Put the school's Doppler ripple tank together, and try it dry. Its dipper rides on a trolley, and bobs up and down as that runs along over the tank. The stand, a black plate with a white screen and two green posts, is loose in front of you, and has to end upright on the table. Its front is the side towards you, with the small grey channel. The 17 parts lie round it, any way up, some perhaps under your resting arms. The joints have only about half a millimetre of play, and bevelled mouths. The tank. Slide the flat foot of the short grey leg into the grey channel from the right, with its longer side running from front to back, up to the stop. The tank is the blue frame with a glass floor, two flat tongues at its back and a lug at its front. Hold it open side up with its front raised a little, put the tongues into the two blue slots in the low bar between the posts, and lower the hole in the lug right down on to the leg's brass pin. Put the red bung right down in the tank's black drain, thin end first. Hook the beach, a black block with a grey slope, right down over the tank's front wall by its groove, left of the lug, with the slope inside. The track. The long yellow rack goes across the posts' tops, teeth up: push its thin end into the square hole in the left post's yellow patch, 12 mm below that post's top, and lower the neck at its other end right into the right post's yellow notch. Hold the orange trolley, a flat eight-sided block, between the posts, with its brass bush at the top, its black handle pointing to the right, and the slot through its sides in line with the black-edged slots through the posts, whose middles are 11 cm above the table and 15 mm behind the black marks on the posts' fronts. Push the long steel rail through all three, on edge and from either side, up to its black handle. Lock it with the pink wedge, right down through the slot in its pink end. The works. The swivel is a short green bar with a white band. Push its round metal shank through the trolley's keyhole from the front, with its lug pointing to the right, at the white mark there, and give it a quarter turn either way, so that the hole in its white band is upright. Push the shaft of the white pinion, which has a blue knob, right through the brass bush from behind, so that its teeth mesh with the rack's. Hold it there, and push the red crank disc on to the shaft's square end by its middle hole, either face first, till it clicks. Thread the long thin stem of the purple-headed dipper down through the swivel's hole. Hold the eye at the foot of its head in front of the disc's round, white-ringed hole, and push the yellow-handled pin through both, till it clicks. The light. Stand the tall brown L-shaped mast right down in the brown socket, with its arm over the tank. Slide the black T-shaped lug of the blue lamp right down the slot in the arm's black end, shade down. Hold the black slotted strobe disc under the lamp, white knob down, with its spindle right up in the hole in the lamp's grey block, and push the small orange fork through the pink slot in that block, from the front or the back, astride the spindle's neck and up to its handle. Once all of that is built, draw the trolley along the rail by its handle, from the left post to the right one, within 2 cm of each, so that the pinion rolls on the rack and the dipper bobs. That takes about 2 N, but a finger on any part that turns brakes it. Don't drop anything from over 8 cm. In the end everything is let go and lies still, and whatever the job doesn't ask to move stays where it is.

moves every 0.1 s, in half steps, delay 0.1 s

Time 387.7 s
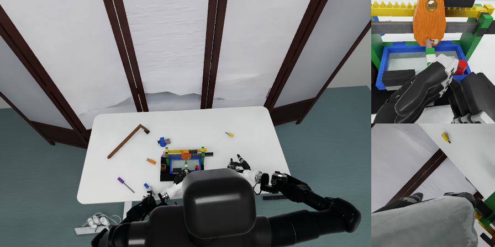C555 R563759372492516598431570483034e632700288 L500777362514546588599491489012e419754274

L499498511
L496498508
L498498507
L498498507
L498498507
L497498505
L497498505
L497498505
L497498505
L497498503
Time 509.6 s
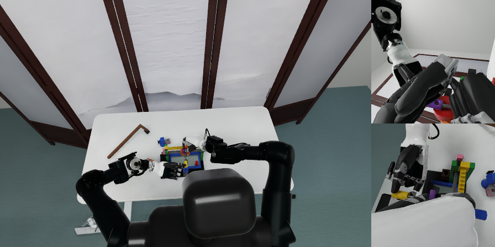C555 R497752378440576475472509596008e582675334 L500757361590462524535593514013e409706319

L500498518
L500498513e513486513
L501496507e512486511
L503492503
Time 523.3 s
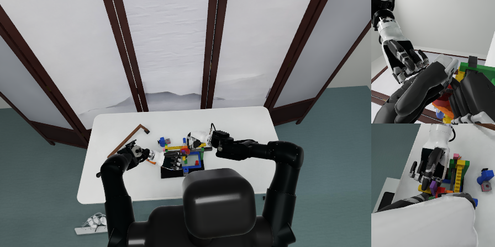C555 R503745380440576475472509596015e587671332 L499757374590464525535593509015e430696331

L497496497500466500500
L499494498500466500500
L499496496500482500500e484484493
L500498497e488500494
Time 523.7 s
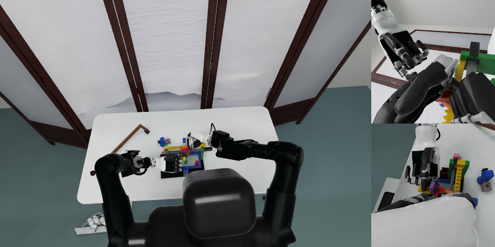C555 R503745380440576475472509596015e587671332 L500757374582464544532593517015e429690330

L497500503
hold
hold
hold
L500500500499500498483
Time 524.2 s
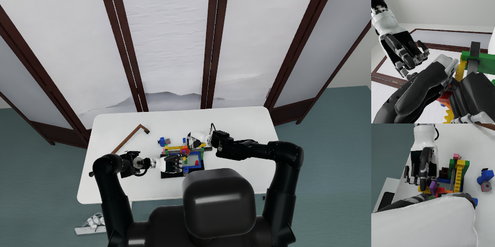C555 R503745380440576475472509596015e587671332 L500757374581463545532593517015e427690330

L500500500499500498483
hold
hold
hold
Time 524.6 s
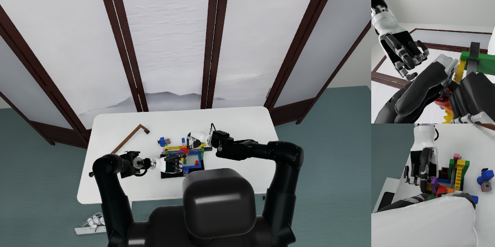C555 R503745380440576475472509596015e587671332 L500757374581463545533593517000e427690330

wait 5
L500500503500500500530
L500500503500498500530
L500500500500498500518
L500500497500500500505
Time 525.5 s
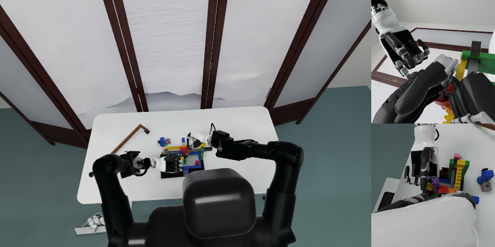C555 R503745380440576475472509596015e587671332 L500757374581463546533593517022e427690329

L493504498500498500500
L487508497500496500500
L486510496498496501500
L486508496498496501500
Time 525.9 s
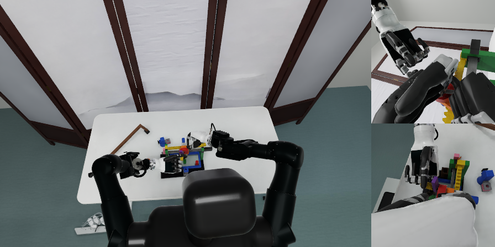C555 R503745380440576475472509596015e587671332 L498757374580463547533593518023e426690329

L486508496500494500500
L488508494
L492506494
L496504498
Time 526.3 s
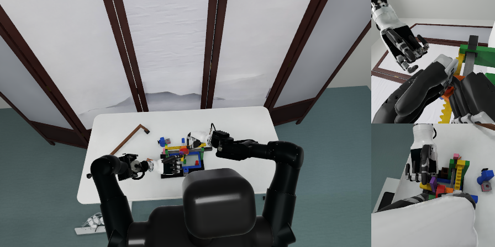C555 R503745380440576475472509596015e587671332 L496759373579463549532593519023e425690329

hold
hold
hold
hold
L500500500500498500520
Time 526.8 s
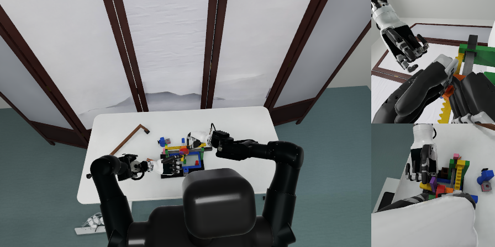C555 R503745380440576475472509596015e587671332 L495759373579463549532593518023e425690329

L500500503500498500520
L500502497500500500510
L499504496
L500504497
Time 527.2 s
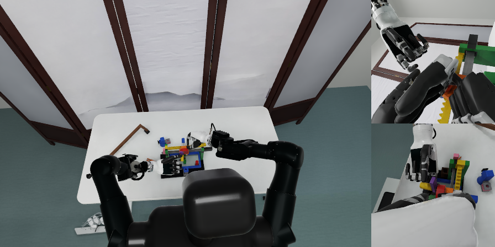C555 R503745380440576475472509596015e587671332 L495759373579463550532593519039e425691329

hold
hold
hold
L502500483
L503500469
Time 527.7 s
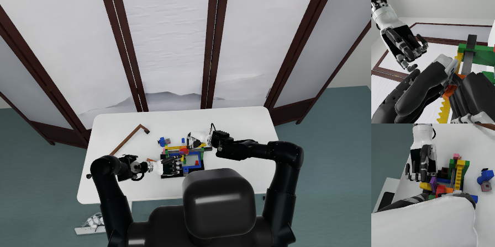C555 R503745380440576475472509596015e587671332 L495760372579463550532593519039e425691329

L500500469
L499498486
L498498488
L499498486
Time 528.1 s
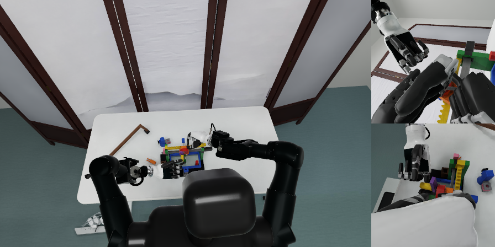C555 R503745380440576475472509596015e587671332 L496760367579463550532593519039e424690328

L500500484
L500500487
L500500487e484500493
L499500486e484500493
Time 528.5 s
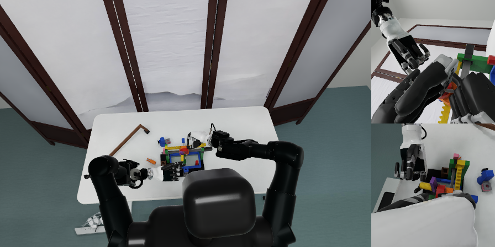C555 R503745380440576475472509596015e587671332 L496760364579463549532593519039e424689328

L497500490
L498500494
hold
hold
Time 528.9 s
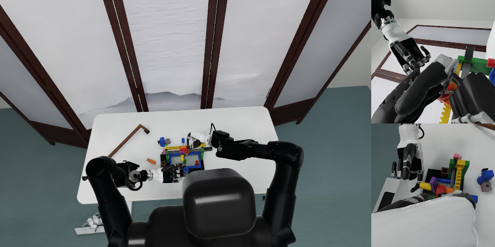C555 R503745380440576475472509596015e587671332 L496760362578463550532593519039e422689327

hold
L499500514500500500496
L499500524
L502500527
L502500522
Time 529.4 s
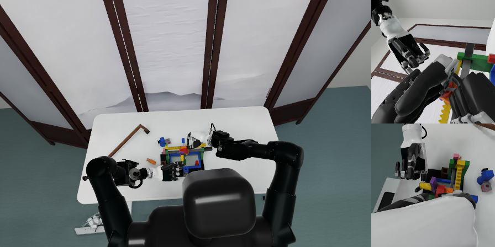C555 R503745380440576475472509596015e587671332 L495760365578463550532593519039e422690327

L501500517
L501500514
L501500514
L501498514
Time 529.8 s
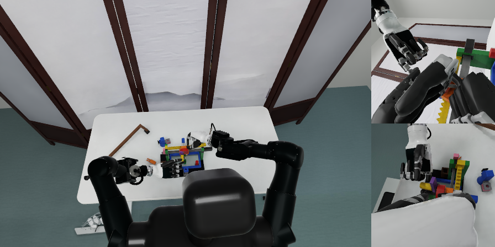C555 R503745380440576475472509596015e587671332 L495760369578463550532593519039e423691328

L501498514
L503498513
L504498507
hold
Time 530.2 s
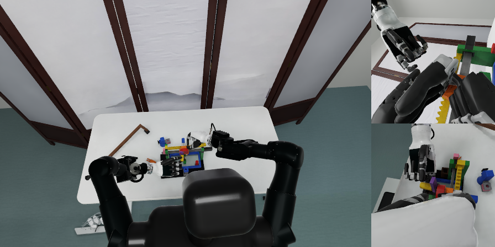C555 R503745380440576475472509596015e587671332 L495760372578463550532593519039e423691328

hold
hold
L503500500500500500462
L500500500500500500462
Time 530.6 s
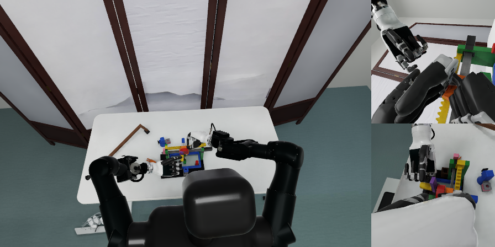C555 R503745380440576475472509596015e587671332 L495760372578463550532593519026e424691328

L500500500500500500493
L500500500500500500493
L500500500500500500493
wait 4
L503498500497492500493
L504498502493486501493
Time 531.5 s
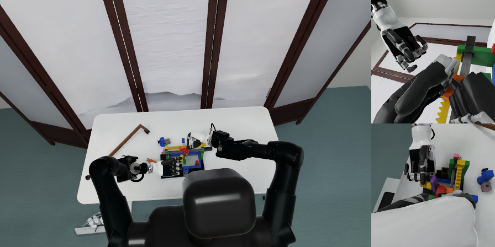C555 R503745380440576475472509596015e587671332 L495760372578463551532593519012e424691328

L506498501492484499493
L504498502492484499493
L501496502492492499493
L498494504492498499493
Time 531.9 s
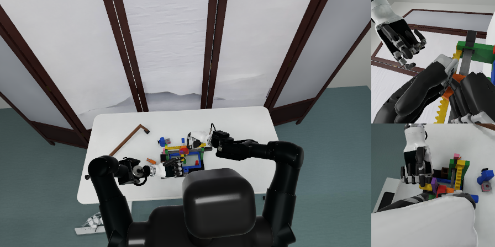C555 R503745380440576475472509596015e587671332 L497760372572466561531594516011e424690328

L498494507492498499493
L496494508493500501493
L496496508
L496498511
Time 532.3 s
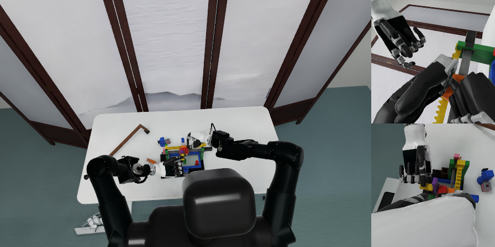C555 R503745380440576475472509596015e587671332 L497759373572469563531594510011e423688328

L496500511
L497500513
L496500511
L495502509
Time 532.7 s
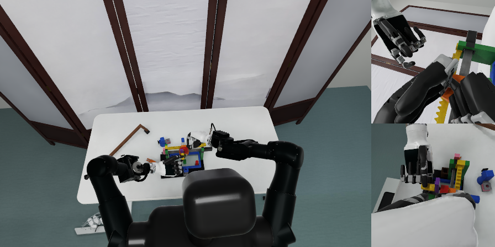C555 R503745380440576475472509596015e587671332 L497758374572469562532594510011e423688328

L494502508
L494502508
L494502508
L494502508
L494502508
L494502508
L494502508
L494502508
L494502508
L494502508
L494502508
L492502512
L489502514
L489502514496496501494
L490500513490494500494
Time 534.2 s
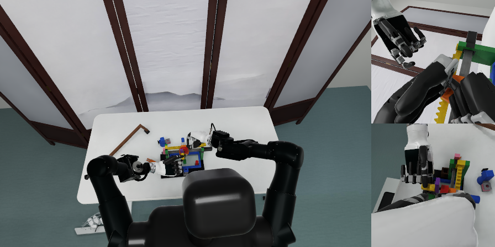C555 R503745380440576475472509596015e587671332 L497758374573470562532594509011e423688328

L490502513497490503494
L492502512505486503494
L490504510511492504494
L492504506514498504494
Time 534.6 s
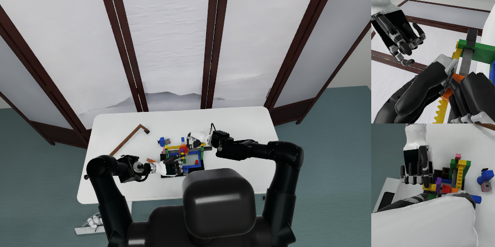C555 R503745380440576475472509596015e587671332 L497758375570470565532594509010e423688327

L491504508510504502495
L491502508503510500495
L491500508496508501495
L492500509490502500495
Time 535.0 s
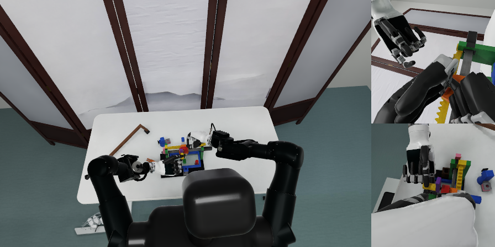C555 R503745380440576475472509596015e587671332 L496759374574468560532594511010e424689328

L492502509496494501495
L494502508503488503495
L494502508503490503495
L491502508
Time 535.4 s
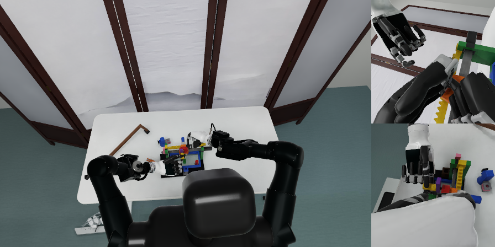C555 R503745380440576475472509596015e587671332 L497758374572469562532594509010e423689328

L491502508
L491502508
L491502508
L492502506
L492502506
L492502506
L492502506
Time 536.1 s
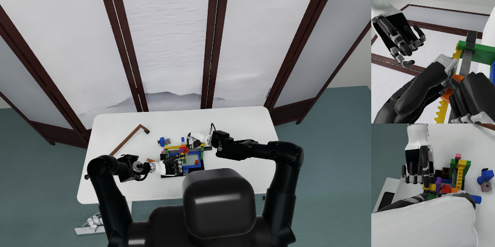C555 R503745380440576475472509596015e587671331 L497759374572469562532594510010e423688328

L492502506
L492502506
L492502506
L492502506
R500492503503498500513 L492502506
R502482506506496498513 L492502506
R504488520519486492508 L492502506
R505498535531476488500 L492502506
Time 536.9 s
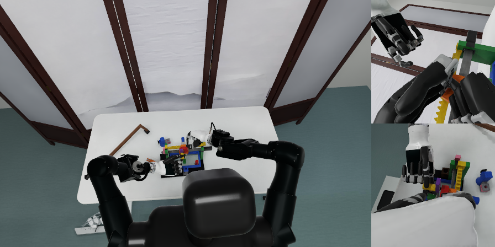C555 R503743382442578476469506595024e587670331 L497758374572469562532594510010e423688328

R499510527533466481500 L492502506
R494514518535460477500 L492502506
R485512507535458474500 L492502506
R481510502535458474500 L492502506
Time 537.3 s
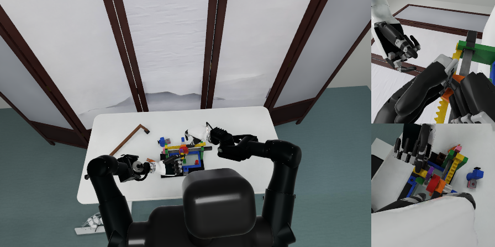C555 R503745387460590485445489583025e583669332 L497758374572469562532594510010e423688328

R477506501535456474500 L492502506
R478506502536456471500 L492502506
R475502507537458472500 L492502506
R473498511539458476500 L492502506
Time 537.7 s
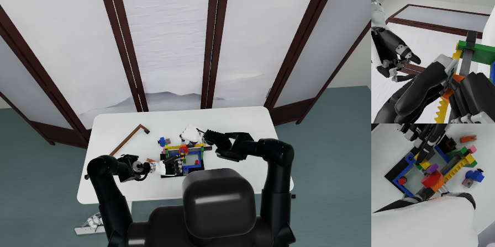C555 R500747388482598502419484557025e576667332 L497758374572469562532594510010e423688328

R475498517539456478500e473504504 L492502506
R477500519539456478500e477512506 L492502506
R485510523538458480500 L492502506
R489518522536454481500 L492502506
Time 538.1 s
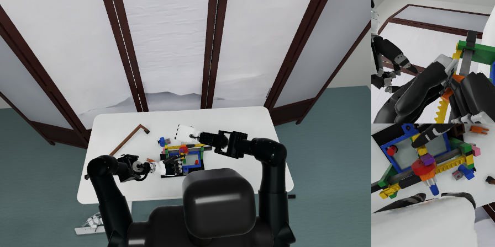C555 R496746392494596528404487523025e571668333 L497758374572469562532594510010e423688328

R498530520529458482500 L492502506
R504542517523462484500 L492502506
R502538512511478491500e510546518 L492502506
R499532508502494496500e515542516 L492502506
